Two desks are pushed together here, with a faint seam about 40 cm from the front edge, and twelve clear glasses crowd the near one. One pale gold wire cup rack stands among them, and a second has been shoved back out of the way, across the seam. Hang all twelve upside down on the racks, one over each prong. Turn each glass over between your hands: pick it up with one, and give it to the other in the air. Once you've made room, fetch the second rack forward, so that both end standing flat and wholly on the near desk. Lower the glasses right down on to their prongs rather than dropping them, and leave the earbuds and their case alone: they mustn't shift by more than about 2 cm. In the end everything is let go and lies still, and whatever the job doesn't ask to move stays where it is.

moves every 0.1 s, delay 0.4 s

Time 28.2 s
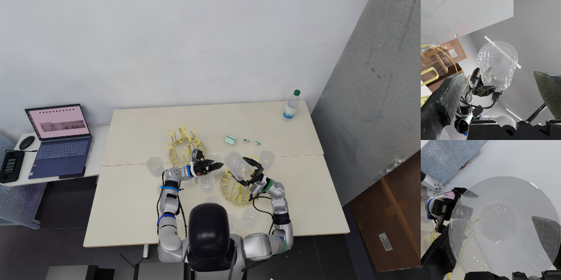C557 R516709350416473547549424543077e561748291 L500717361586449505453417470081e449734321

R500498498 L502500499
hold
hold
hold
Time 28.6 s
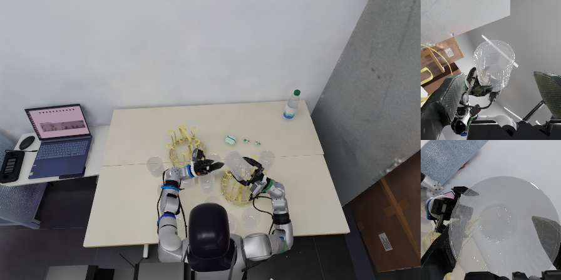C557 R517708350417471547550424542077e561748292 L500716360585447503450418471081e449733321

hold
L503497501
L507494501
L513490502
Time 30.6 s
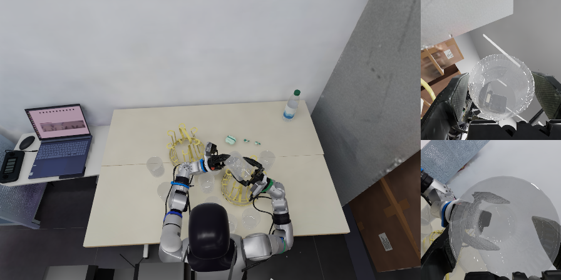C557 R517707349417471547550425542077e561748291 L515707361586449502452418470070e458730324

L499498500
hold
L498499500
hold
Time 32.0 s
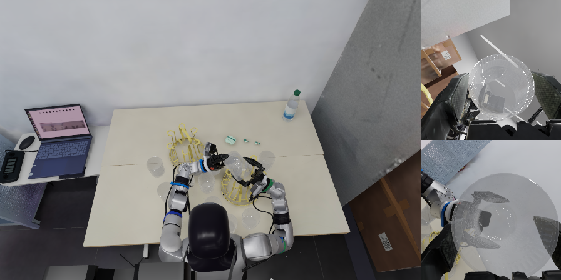C557 R517707349417470546550424541082e561748292 L514706361584446502450419469070e458730323

hold
R504502497
R509504494
R518506488
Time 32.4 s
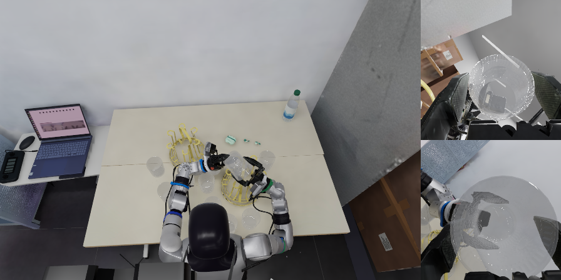C557 R517707349417471547550424541082e561748291 L514707361585447503451418470070e458730323

R525507485
R522506486
R515504489
R512503491 L497500503502498503490
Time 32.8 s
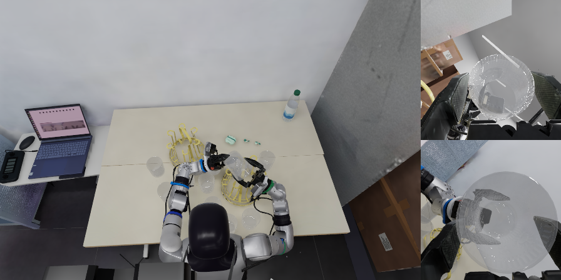C557 R519709348417471548550424541082e561749289 L514707361585448503451418470070e458730323

R513504491 L493500506504496506490
R516503491 L490500510506494510490
R517502491 L489501511508493512490
R521499492499499501500 L489502513510492515490
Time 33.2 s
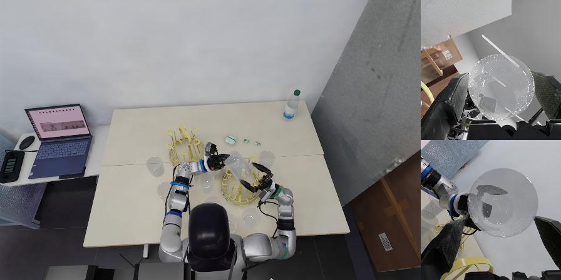C557 R525712344417471547550424541082e562749284 L514706361585448503451419469070e457729324

R523497492498500501500 L490504514511491517490
R526494495496500502500 L493505514511490518490
R527492497496501502500 L493505515512490518490
R527489499495501502500 L496504514513490519490
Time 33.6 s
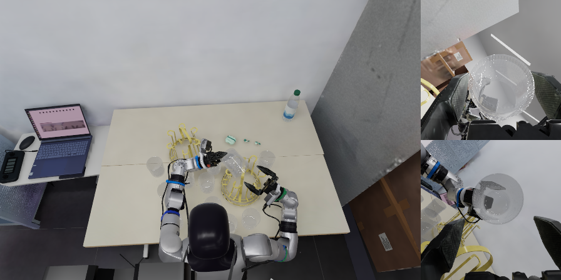C557 R531713342417471547550424542082e563748282 L510706365591459505465416458070e454726325

R526488499494501503500 L497504515513490519490
R524488500494501503500 L498505515513490519490
R523488500494501503500 L498505516513490519490
R521488501495501503500 L498504516513490519490
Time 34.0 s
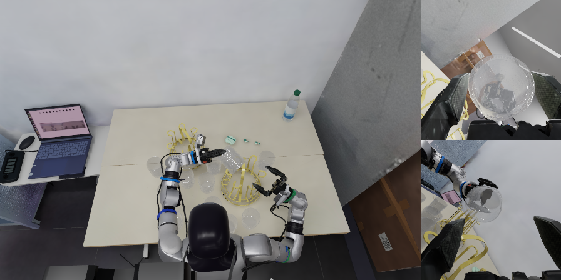C557 R539711341417473549551427545082e566745281 L508706368597479510488418444070e451720325

R519489501495501503500 L499504516513490519490
R517490501496500502500 L499504516514490519490
R515490500496500502500 L498503517514490519490
R513490500497501502500 L498503518514490519490
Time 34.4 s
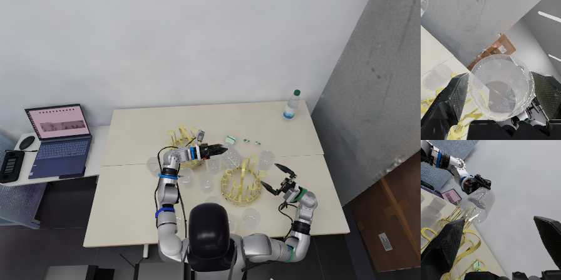C557 R547707342418475552553431550082e569741281 L508707372598499518512427432070e451714326

R512491500497501502500 L498503518514490519490
R508494500 L499505518514490519490
R505496499 L499506518514490519490
R502497499e503494497 L501505517514490519490
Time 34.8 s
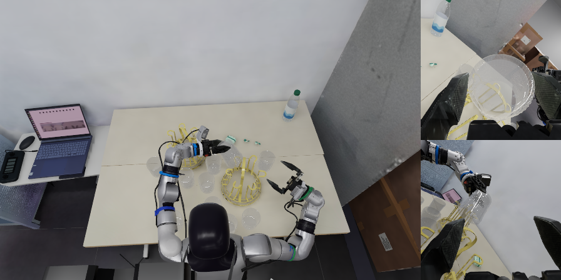C557 R551704342419476554554435553082e570738282 L509707376595518527532444424070e452709326

R501497499e503493497 L502504517514491519490
R501497499 L506506515514491519490
R502497499 L508509515513491519490
R501498500 L508510511509493514490
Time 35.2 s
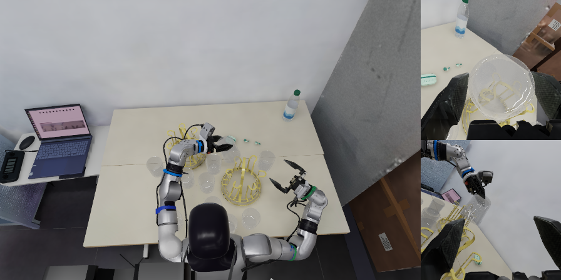C557 R553703343419477554555437555082e571736282 L511708380586534539550465420070e456704325

R501499500 L505508509507494509490
L502507508504495505490
L502505507504496503490
L502506506503496503490
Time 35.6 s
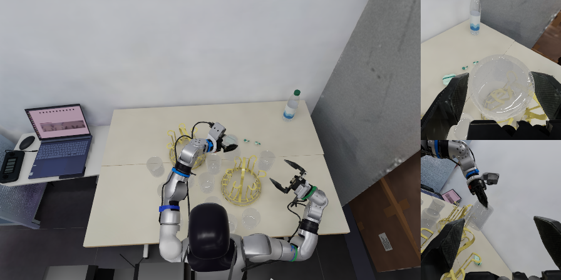C557 R553703342419477554555437554082e572735281 L517711381576545547557486419070e461701325

L498503508503496502490
L496505506502496501490
L494507505501496501490
L495506503501497500490
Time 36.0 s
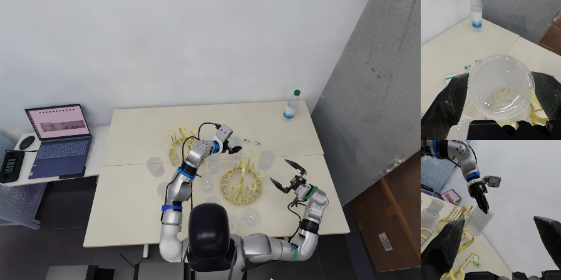C557 R553703342419476554555436554082e572735281 L520713382573547549560492420070e464702325

L495502504501497500490
L495500505501497499490
L494499506501497499490
L494499506
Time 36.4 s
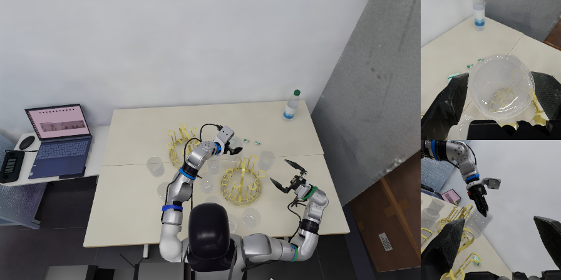C557 R553703342419477554555437554082e572735281 L520715381571548550560494420070e464703325

L494499507501497499490
L494500507501497500490
L495500506501497500490
L496500505
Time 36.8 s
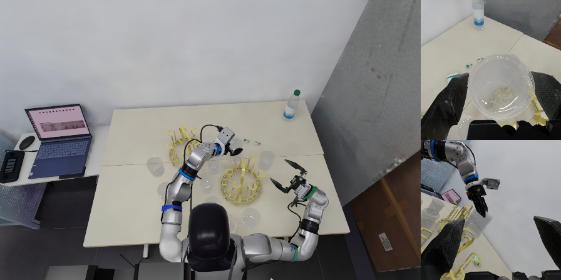C557 R553703342419477554555437554082e572735281 L520716381572548550560494420070e463704325

L498499503
L499499502
L499500500
hold
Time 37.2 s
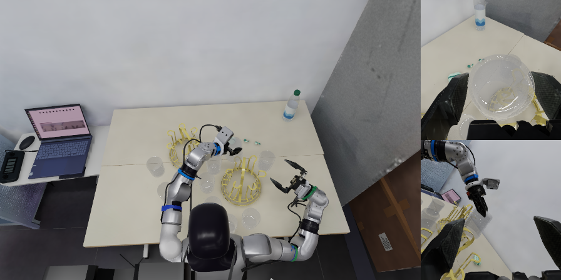C557 R553703342419477554555437554082e572735281 L519716382571548552562494422070e463704325

hold
hold
hold
hold
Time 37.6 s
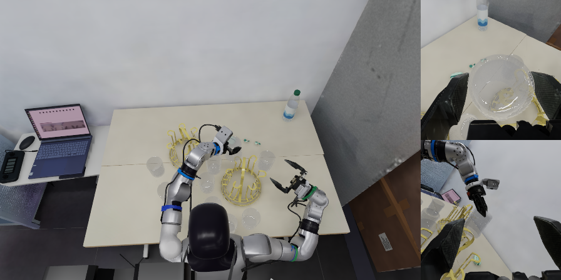C557 R553703342419477554555437554082e572735281 L519715383571547553562495422070e462704325

hold
L501500501500501499490
L501500502500502499490
L501504502499503499490
L500508502500503500490
L502508500501503499490
L502509499501503499490
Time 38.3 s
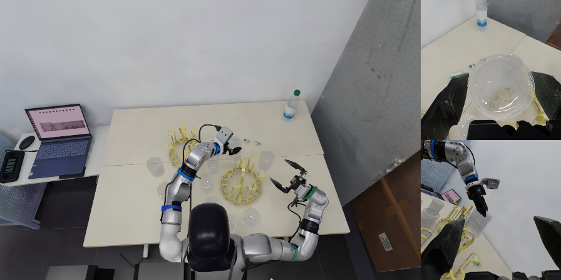C557 R553703342419477554555437554082e572735281 L519715382572547551561493421070e462705325

L502509498500503499490
L503507497500504499490
L506508496501504500490
L507508495502504501490
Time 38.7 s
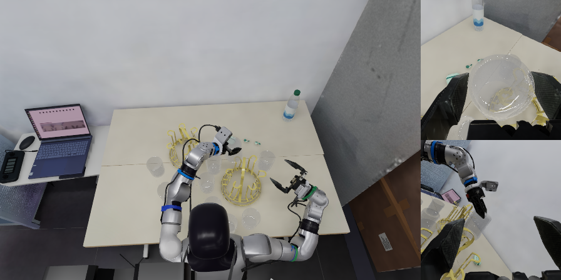C557 R553703342419477554555437554082e572735281 L519718383574546549559491419070e462706326

L506510496502504502490
L505512496502505502490
L504514496502506502490
L504515496502506502490
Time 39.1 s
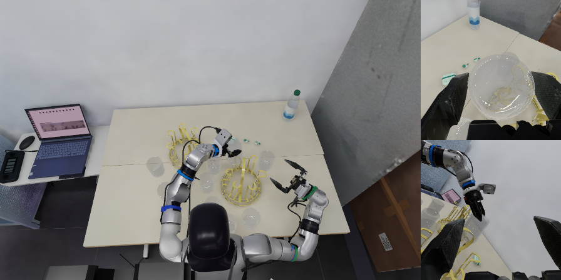C557 R553703342419477554555437554082e572735281 L520721382576546546556491417070e461709326

L504516497502505501490
L503516498502504501490
L503516497502503501490
L503515497502502501490
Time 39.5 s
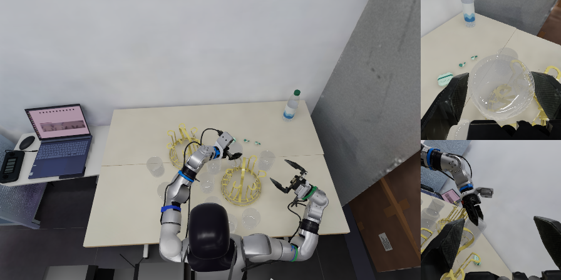C557 R553703342419477554555437554082e572735281 L521726380578547542551493414070e461712326

L503516498
L503516499502500501490
L503514499
L503513499
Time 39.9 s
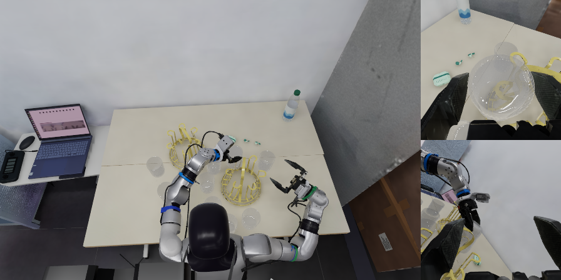C557 R553703342419477554555437554082e572735281 L522732379579547540548494412070e460715326

L503508499
L503507499
L503507499
L503508498
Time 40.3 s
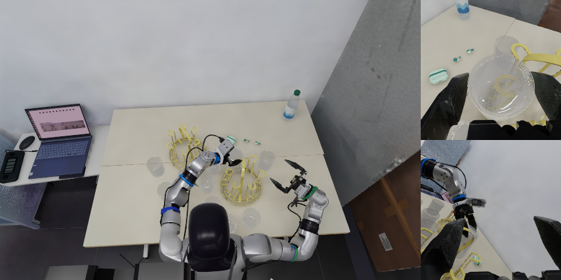C557 R553703342419477554555437554082e572735281 L522737379578547540548495412070e459719326

L503507499
L503507498501501501490
L503505499
L503505499
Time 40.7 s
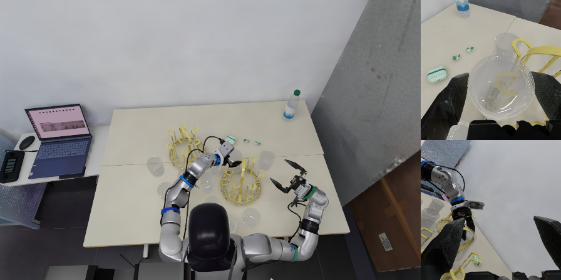C557 R553703342419477554555437554082e572735281 L522740379578547541548495412070e459721326

L503503499
L502502499
L502501499
L502501499
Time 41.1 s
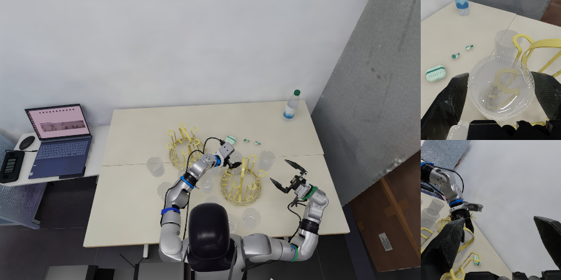C557 R553703342419477554555437554082e572735281 L522742379578548541548497412070e459722326

L502500499
L502500499
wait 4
R491503501498498499500 L500501500
R483507502495496499500 L500502500
R470511502492494498500 L500502500500500500514
R463514502490493498500 L500501500500500500513
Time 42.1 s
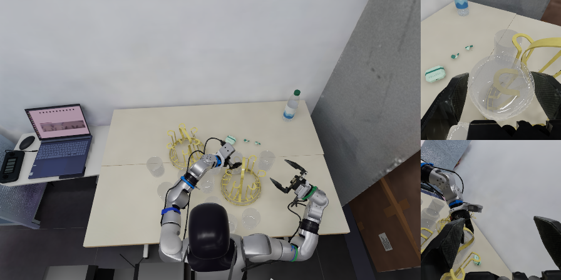C557 R553703342419477554555437554082e572735281 L523742379578548541548497412070e459722326

R458516501489492498500 L500501500500500500510
R458516501489492498500 L499503499
R463515501490493498500 L499503499
R463515499490493498500 L497500498
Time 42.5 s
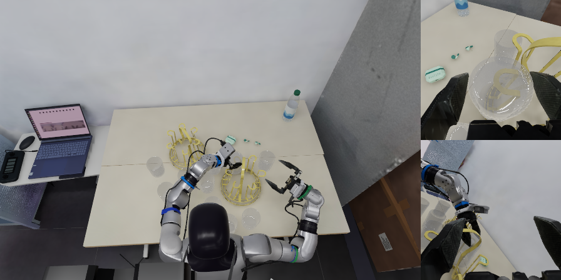C557 R545706343416482551551440562082e572734280 L523742379578546541547497412080e459722326

R462516498489494498500 L494498497
R462517497489494498500 L492496497
R462517495489494498500 L491494496
R462518494488495498500 L492492495
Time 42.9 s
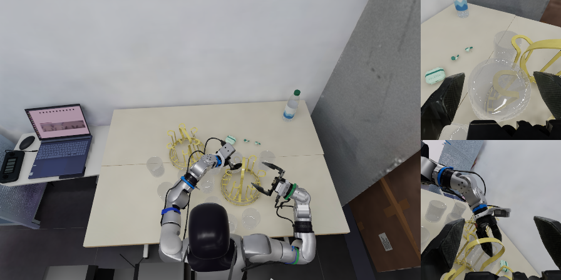C557 R532710342412490545544447573082e573733279 L523742379578547541547498412081e459722326

R463517493489495497500 L492491495
R463518492489496497500 L491489493
R463519491489496497500 L488487492
R464520491489496497500 L489486490
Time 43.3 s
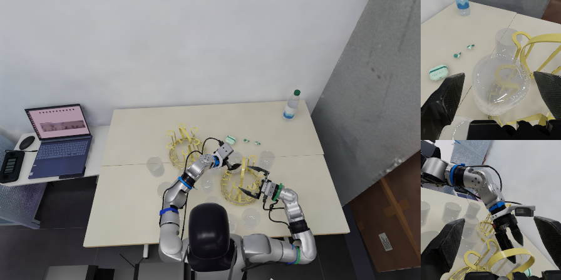C557 R519716340408498540537457582082e573732279 L520740378577548541548499412081e456722325

R465521492488497497500 L485484491
R465524494487498497500 L480483494
R467524494487499496500 L478482496
R468524496487500496500 L473481498499501497500
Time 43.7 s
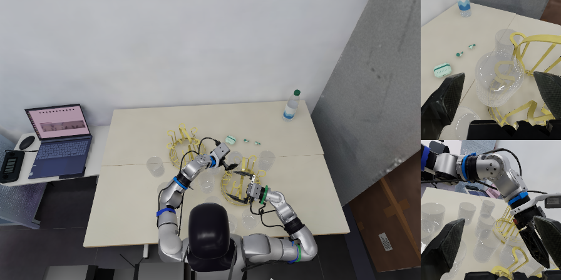C557 R506721337406507535531466589082e573730282 L516736376577548541548499412081e451721325

R470523498488500496500 L470479499500501496500
R471524499488500496500 L467478502501500496500
R472524502488501495500 L467481502501500496500
R472523504488502494500 L466482502501500496500
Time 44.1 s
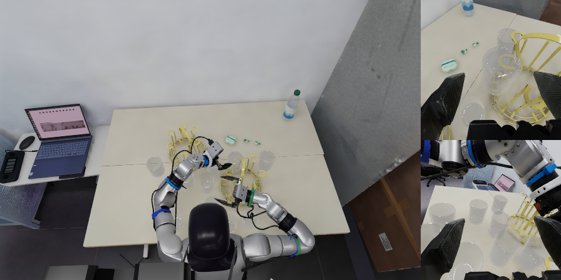C557 R495728335407516532528476593082e572731290 L507732375577548542548498412081e445719324

R472523506489502494500 L465482503502500495500
R472525507488503493500 L463484504502498495500
R470525508489504492500 L461485505502497495500
R470524507489503491500 L460485505502497496500
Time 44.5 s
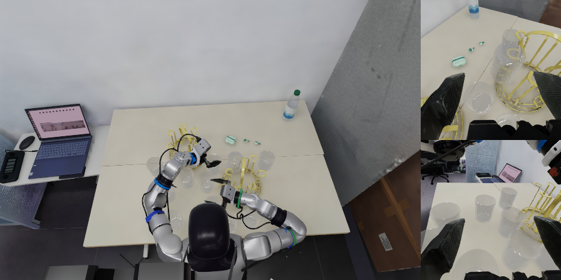C557 R485734336408524531528485595082e567734300 L495725375578546543549498413081e437716321

R470523507490504490500 L459485504502497496500
R470522507491504490500 L459486503502496496500
R470520506492504490500 L459486502502496496500
R471520507493505490500 L460487500503496495500
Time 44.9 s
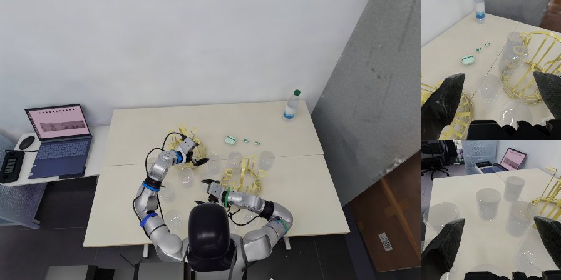C557 R474741339412535531531495595082e557737311 L482720376579541545550498414081e430714317

R471518505493505490500 L459487500503496496500
R474515503495504492500 L464488500503496496500
R479513503497503494500 L470489500502497497500
R483511502499502496500 L474491499502497497500
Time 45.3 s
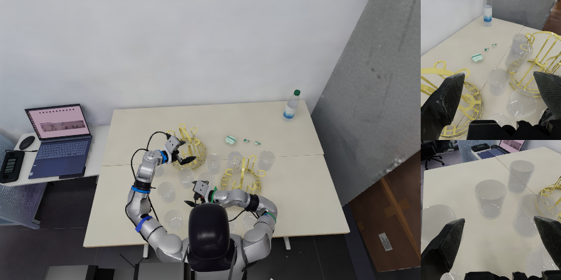C557 R463748341418548532536500593082e544739318 L468716375579537549554498416081e425713312

R484507502 L477494499502497497500
R486504503501501498500 L481494499502497498500
R489499503 L487496499
R491499502 L488496499
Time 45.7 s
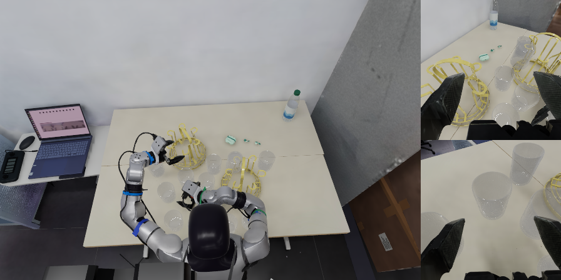C557 R456754342424557532541503591082e534739321 L458713375578534553556498417081e421712309

R492500502 L489496499501499498500
R491500502503498502500 L487497500501498498500e499503499
R491501501502498502500 L488496500501498498500
R491501501 L488497500500497498500
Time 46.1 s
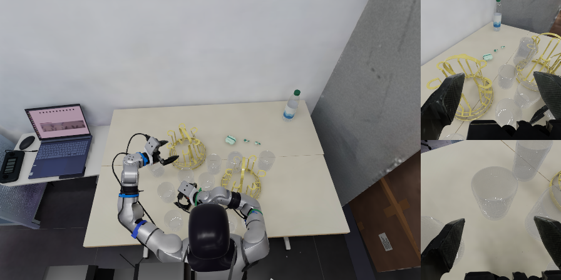C557 R454757342427560533543503590082e530740321 L453712374578532554557499418081e420711307

R492500502 L489497499
R492497500502498501500 L492498499
R493495499 L494500500
R494494498502498501500 L495500500
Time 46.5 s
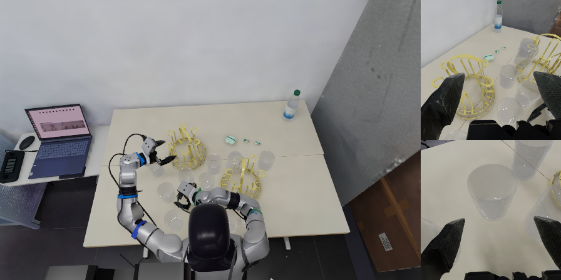C557 R453760344427559533543502590082e530740321 L451711374577531555558499419081e420712307

R494493498503498502500 L495500500
R494493498503498502500 L496500500
R493493498503498502500 L496500500
R495494499 L497500500
